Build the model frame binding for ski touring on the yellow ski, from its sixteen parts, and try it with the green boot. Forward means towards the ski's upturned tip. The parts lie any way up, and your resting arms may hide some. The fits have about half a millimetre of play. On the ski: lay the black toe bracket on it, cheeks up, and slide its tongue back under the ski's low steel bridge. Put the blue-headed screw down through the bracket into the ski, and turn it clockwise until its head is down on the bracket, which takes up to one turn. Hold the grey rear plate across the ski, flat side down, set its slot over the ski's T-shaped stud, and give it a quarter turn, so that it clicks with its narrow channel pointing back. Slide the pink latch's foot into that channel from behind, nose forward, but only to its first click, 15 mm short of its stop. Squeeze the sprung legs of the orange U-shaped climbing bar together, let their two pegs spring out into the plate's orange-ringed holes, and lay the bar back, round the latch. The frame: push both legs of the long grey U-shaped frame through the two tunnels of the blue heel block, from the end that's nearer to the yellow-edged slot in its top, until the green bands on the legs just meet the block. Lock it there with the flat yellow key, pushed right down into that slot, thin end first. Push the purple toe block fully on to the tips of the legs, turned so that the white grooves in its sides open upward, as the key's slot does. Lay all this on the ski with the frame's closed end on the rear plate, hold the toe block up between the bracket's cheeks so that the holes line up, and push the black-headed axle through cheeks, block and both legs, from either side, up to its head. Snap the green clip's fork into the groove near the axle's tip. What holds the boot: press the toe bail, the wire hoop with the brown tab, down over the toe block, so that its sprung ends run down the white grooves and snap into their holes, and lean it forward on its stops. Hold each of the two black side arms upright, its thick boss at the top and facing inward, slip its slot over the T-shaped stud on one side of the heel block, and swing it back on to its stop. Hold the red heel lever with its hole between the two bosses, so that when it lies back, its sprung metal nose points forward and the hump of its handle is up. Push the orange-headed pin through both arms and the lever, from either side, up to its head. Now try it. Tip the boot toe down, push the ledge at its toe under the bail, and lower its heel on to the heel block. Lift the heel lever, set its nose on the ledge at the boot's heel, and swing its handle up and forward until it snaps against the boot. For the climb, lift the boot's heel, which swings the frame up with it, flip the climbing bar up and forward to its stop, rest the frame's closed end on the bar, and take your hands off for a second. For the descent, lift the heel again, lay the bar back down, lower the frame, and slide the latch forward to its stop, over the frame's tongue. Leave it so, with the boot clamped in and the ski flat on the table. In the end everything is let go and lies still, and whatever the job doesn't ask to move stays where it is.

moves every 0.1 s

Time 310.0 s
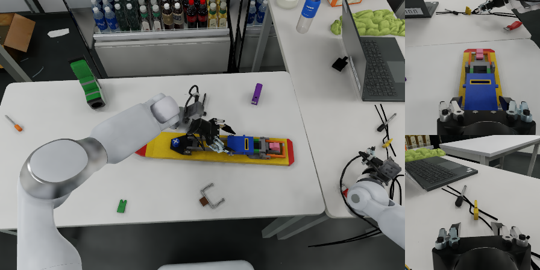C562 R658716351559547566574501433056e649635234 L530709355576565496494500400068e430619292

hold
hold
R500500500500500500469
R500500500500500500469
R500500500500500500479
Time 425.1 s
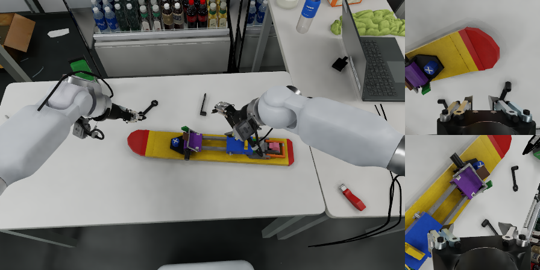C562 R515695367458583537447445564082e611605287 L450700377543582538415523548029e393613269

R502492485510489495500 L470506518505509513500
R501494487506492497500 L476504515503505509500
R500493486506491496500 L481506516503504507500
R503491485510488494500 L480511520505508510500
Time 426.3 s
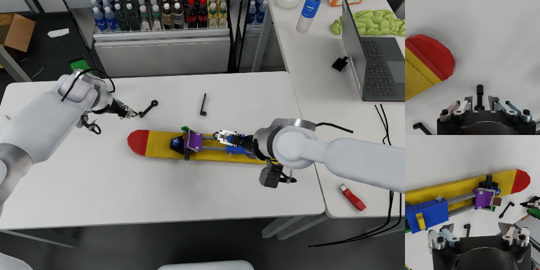C562 R518684348454573550414448496082e625594275 L440710387532587538421502562029e405610279

R502491479511487494500 Le503493501
R502490479511487494500 Le504492502
R501490479510487494500
R501491479510486494500
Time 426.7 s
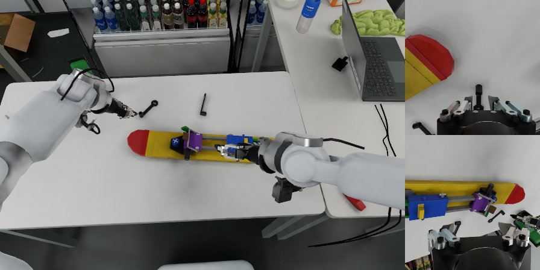C562 R519680340450569553413459471082e629592270 L439710388532587538421501562029e406609280

R502491479511486494500e514501484
R502491480511487494500e514502483
R501490479510487494500
R501490479511487494500
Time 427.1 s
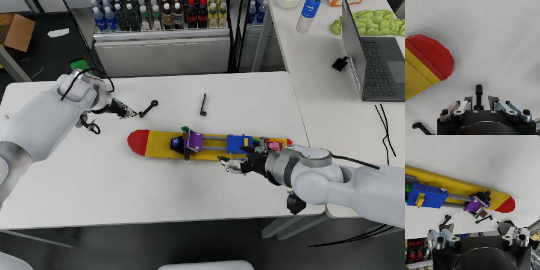C562 R520677333446564554418474448082e635591264 L439710388532587538421502561029e406609280

R502490480511487494500
R501491479510487494500
R501490480511487494500 Le504494502
R502491479511486494500 Le504493502
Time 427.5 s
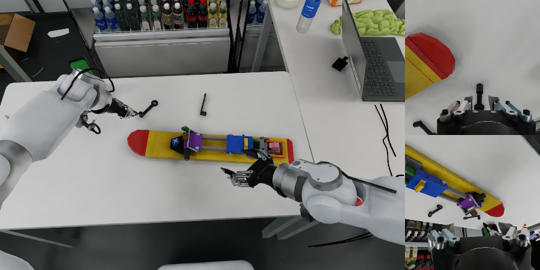C562 R521673325441560553429492430082e639591257 L440710388532587538421502561029e407608280

R502491479510487494500e514507478 L498501500
R502491482509489495500
R499493487506492498500
R500495489505494498500
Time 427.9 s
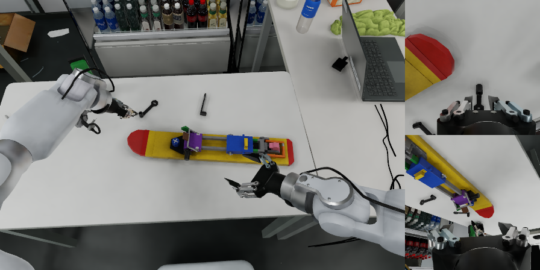C562 R522670319437558552440505420082e644593250 L439710388532587538421502562029e407607280

R501495490505493497500
R500495490505494497500
R501495492505495498500
R500497493502496499500
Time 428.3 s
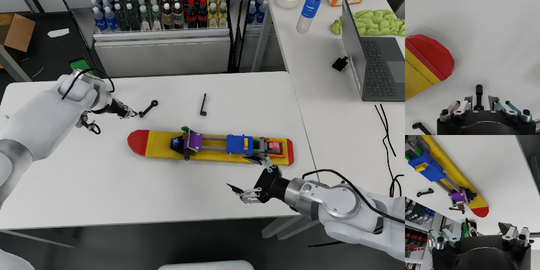C562 R522668316435557550447513416082e646594246 L439710388532587538421502562029e407607281

R500497495502497499500 Le503494501
R500496494504496498500 Le503494502
R500496491504495498500
R500497494502497499500
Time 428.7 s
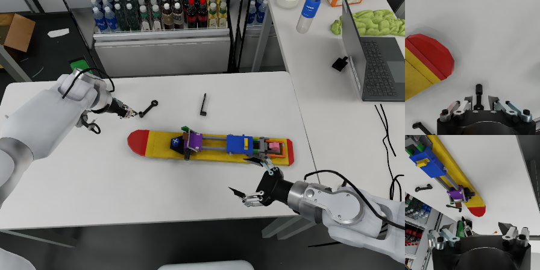C562 R522667314433556549452519414082e647595244 L439710388532587538421501562029e408606281

R500499497
hold
hold
hold
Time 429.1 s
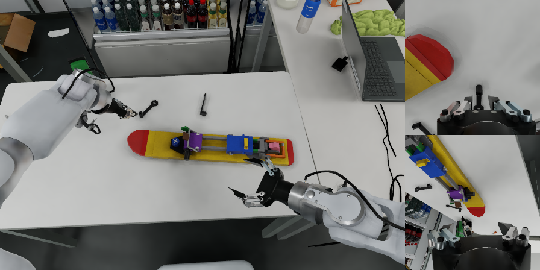C562 R523667313433556549452519414082e647595243 L439710388532587538421502561029e408606281

hold
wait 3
L503506502
L505512504
L507518505
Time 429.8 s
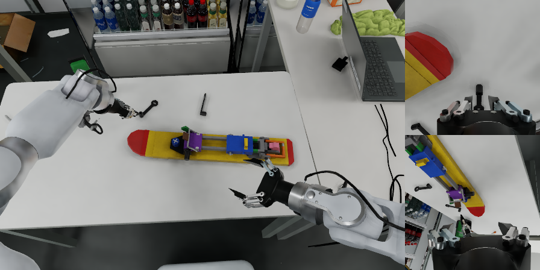C562 R522667313433556549453519414082e647595243 L441713389532587538421501562029e410608282

L506518505
L505515505
L502510503
L502508503
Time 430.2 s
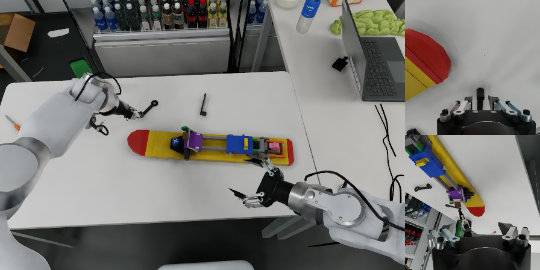C562 R522667313433556549453519414082e647595243 L442718391531587538421501562029e413612285

L503508503
L504509502
L503508502
L501506502
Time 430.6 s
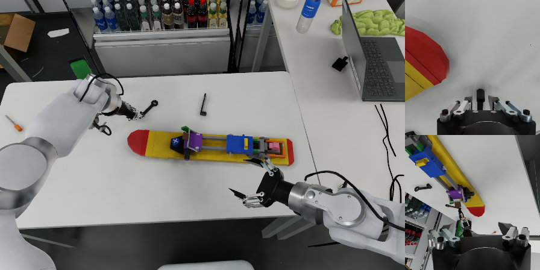C562 R522667313433556549453519414082e647595243 L443720392531587538421501562029e415614286

L501506502
L502506502
L502505501
L501503500
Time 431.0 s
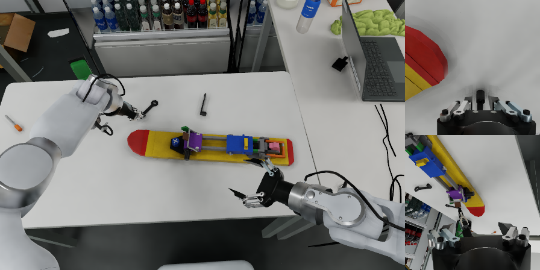C562 R522667313433556549453519414082e647595243 L444722393531587538421501562029e417616287

hold
hold
hold
L500501499500500500476
L500500500500500500476
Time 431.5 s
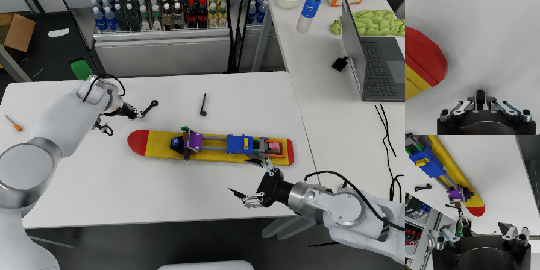C562 R522667313433556549453519414082e647595243 L444722393532587538421501562017e417616287

L500500500500500500486
L500500499500500500492
L500500499500500500492
L500500500500500500492
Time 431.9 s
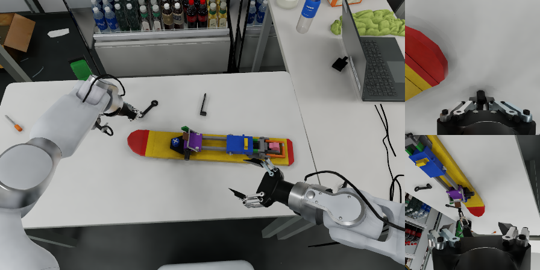C562 R522667313433556549453519414082e647595244 L444722393532587538421501562015e416616286

hold
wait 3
R491507507500500500460 L500487500
R482515514500500500460 L500473500
R481520516500500499460 L502463499500495500490
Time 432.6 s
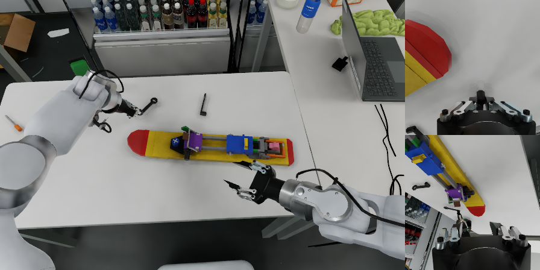C562 R518670316433556549453519414046e642592252 L444715393531587539420502560015e415612285

R483519515500500499474 L503463495499490500490
R486514511499500500486 L508472492499492499490
R494507506499500500495 L511473489499491498490
R499502503 L510471485498487497490
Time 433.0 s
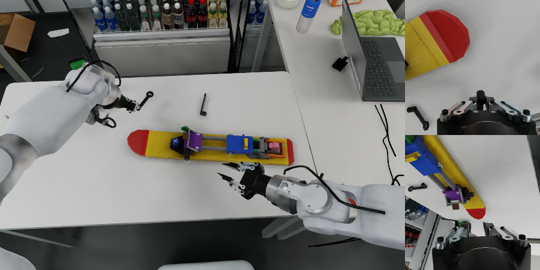C562 R513675319433556549453519414027e637591261 L445704389525587542411503546015e409603281

L511474488498491497490e493476491
L513474486497491497490e497474492
L508474483496487498490
L509478486498491498490
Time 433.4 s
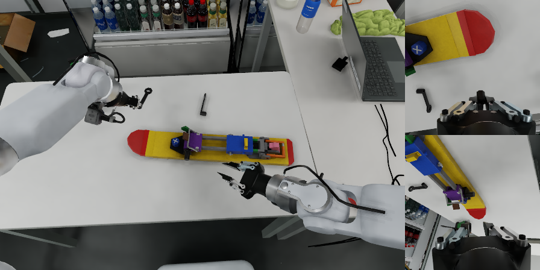C562 R513675320433556549453519414027e637591261 L448694385522588542405509531015e405595277

L513480484497491496490
L517480478495488495490e500475491
L514483484497492496490e505474494
L513487482496492497490
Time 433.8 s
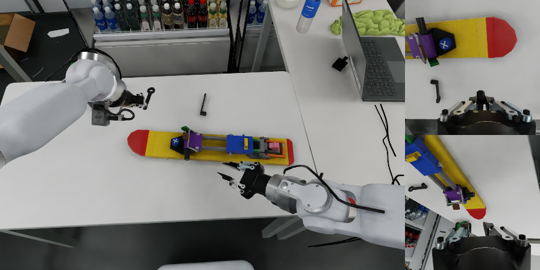C562 R513675320433556549453519414027e637591261 L455686378522589540403517514015e405586273

L515490475493488495490
L515491482495492496490
L516492482495493495490
L519493476492490492490
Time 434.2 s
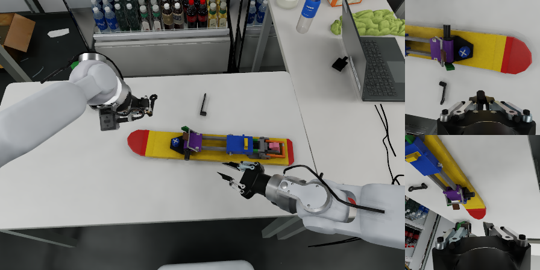C562 R513675320433556549453519414027e637591261 L461683369524591535404526497015e404583271

L515494482495494495490e502489496
L515496483494494495490e503490497
L519497476490490492490
L522499474488490491490
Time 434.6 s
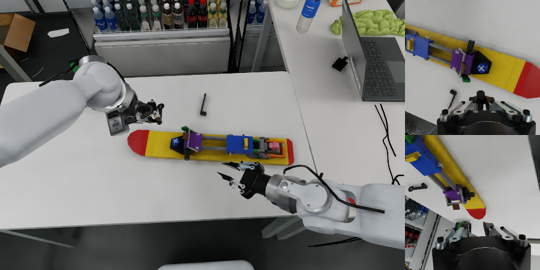C562 R513675320433556549453519414027e637591261 L469681360530591527409536481015e404580270

L522499474488491491490
L521499476488491491490
L521500476487492491490
L520500477487493491490e495512502
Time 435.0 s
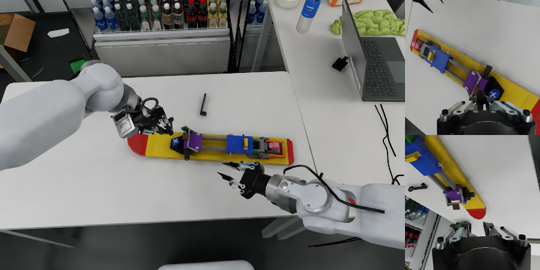C562 R513675320433556549453519414027e637591261 L478681350541590515418543462015e404581270

L519501478486493491490e494515503
L520500479485493491490
L519500481486493492490
L518500482486493492490
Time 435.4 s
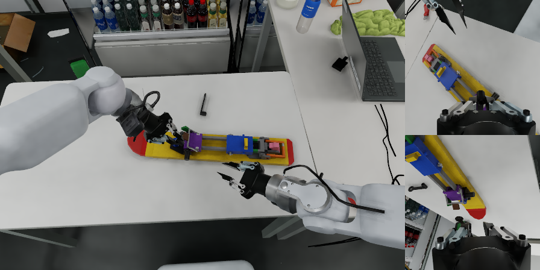C562 R513675320433556549453519414027e637591261 L487680341552585501429544445015e403586271

L518501481485494492490e497518505
L518501482484494493490e497521506
L519500483484494492490
L519499485485494493490
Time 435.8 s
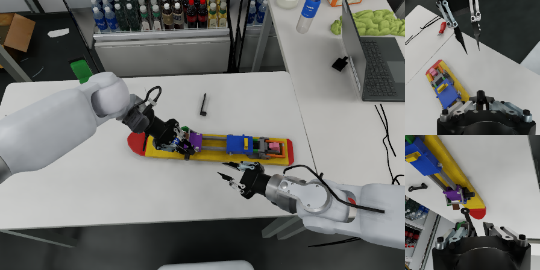C562 R513675320433556549453519414027e637591261 L495680333563577487440537429015e402592274

L516501487486494495490
L511501492491497497490
L508501493492498497490e499513503
L509499493492497497490e499513503
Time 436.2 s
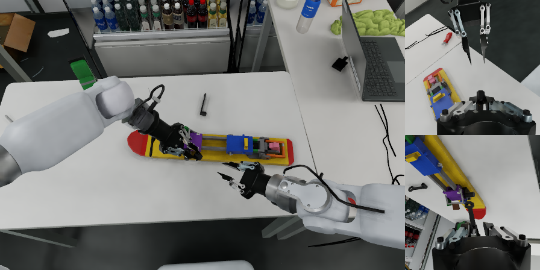C562 R513675320433556549453519414027e637591261 L500680329568571480446529421015e403596276

L509500494492497497490
L507499495494498498490
L504501497496498499490
L504500496496498499490
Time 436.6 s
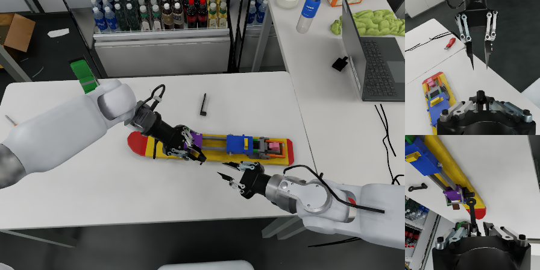C562 R513675320433556549453519414027e637591261 L503680328570567477449525418015e403598276

L505500495495499498490
L506500495495499498490
L506501496495498499490
L503500498
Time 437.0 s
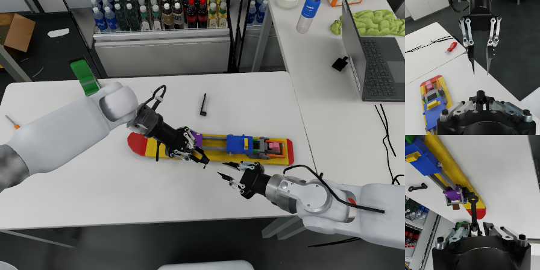C562 R513675320433556549453519414027e636591261 L505680326573563474452520415015e404600277

hold
hold
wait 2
R496503503
R493505506
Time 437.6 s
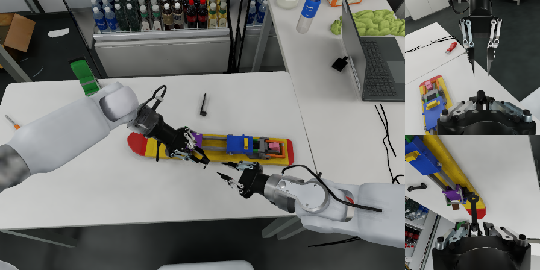C562 R512675320433556549453519414027e635591262 L505680326573563474452520414015e404600277

R490509509
R489510511501500501500
R492508507
R494507505
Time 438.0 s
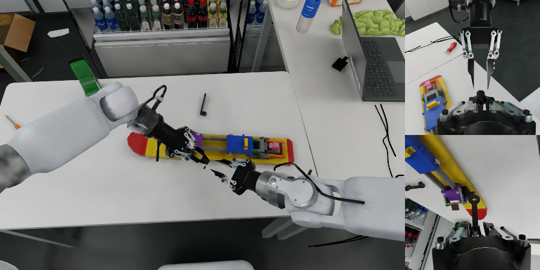C562 R508679324433555549453519414027e631592268 L505680326573563474452520414015e404600277

R493506506
R494506506
R496505505
R498503503
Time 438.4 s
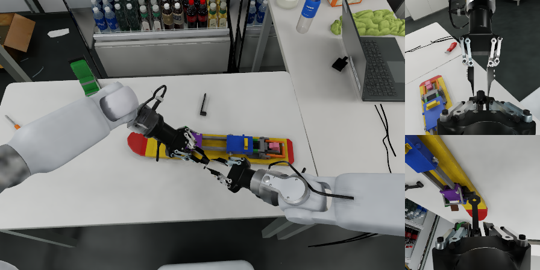C562 R506681325433555549453519414027e628592272 L505680326573563474452520414015e404600277

R497502503
R496503503
R497503503
R498503503
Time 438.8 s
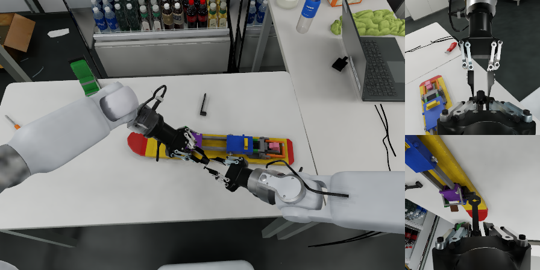C562 R504682326433555549453519414027e627593273 L505680326573563474452520414015e404600277

R497502503
R498502501
hold
hold
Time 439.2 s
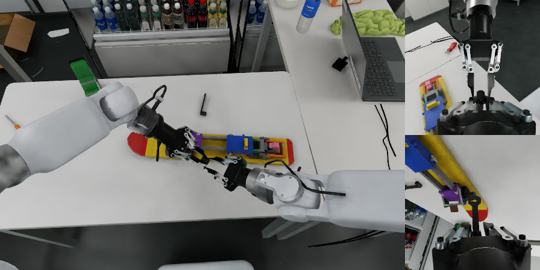C562 R504682327433555549453519414027e626593274 L505680326573563474452520414015e404600277

hold
hold
R500500500500500500474
R500500500500500500474
R500500500500500500485
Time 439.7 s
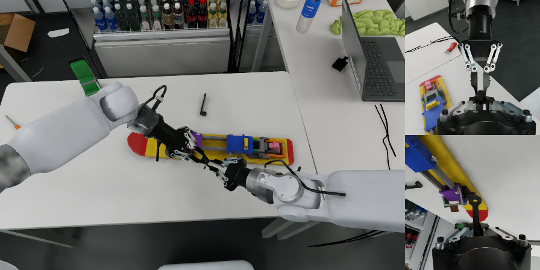C562 R504682327433555549453519414011e626593274 L505680326573563474452519414015e404600277

R500500500500500500490
R500500500500500500490
R500500500500500500490
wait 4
L500500500501500500514
L500500500501500500512
L500500499500500500509
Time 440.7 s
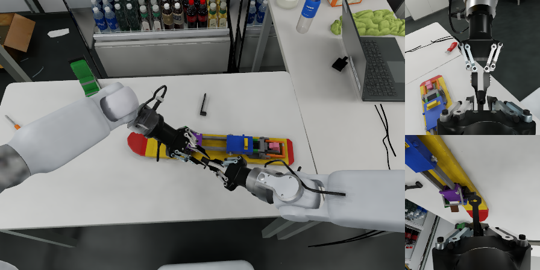C562 R504682327433555549453519414011e626593274 L505680326573563474452520414024e404600277

hold
hold
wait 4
L495496502
L491492504
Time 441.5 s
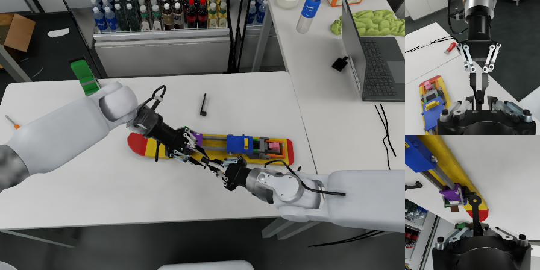C562 R504682327433555549453519414011e626593274 L504679326573563473452519415025e403600276

L488489507
L486487507
L486486508
L487486508
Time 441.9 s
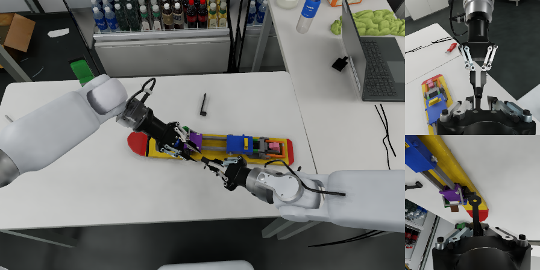C562 R504682327433555549453519414011e626593274 L498674328572564473452519415025e402598275

R503502501499504500490 L490486512501499501500
R505504502498508500490 L493485517502499502500
R505506501497510500490 L503498524504499503500
R506506501497510501490 L511513529506498505500
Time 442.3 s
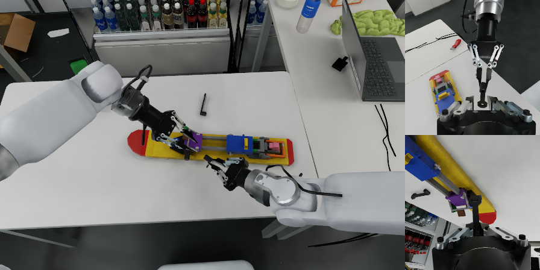C562 R506684329439556556442517420011e625595275 L497672335570567477452521415025e404596276

R506506500497510501490 L513521528506498506500
R503503500498506501490 L506513516503499503500
R501503499499505501490 L506514517503498503500
R506505502498509501490 L509520525504498505500
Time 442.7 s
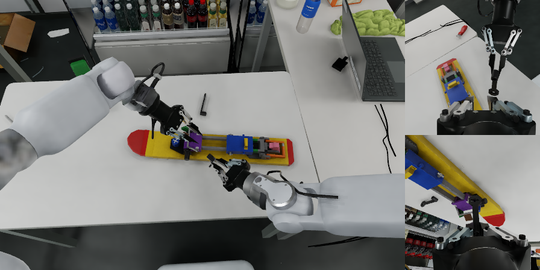C562 R509685330445557561433514427011e624597277 L500678344566573483453523415025e410597281

R506507500497511501490 L514523527505498506500
R503503500498507500490 L508515519503498504500e513509509
R502504500498506500490 L506515518503499504500e512511508
R506504503498509501490e497510505 L510518525505498504500
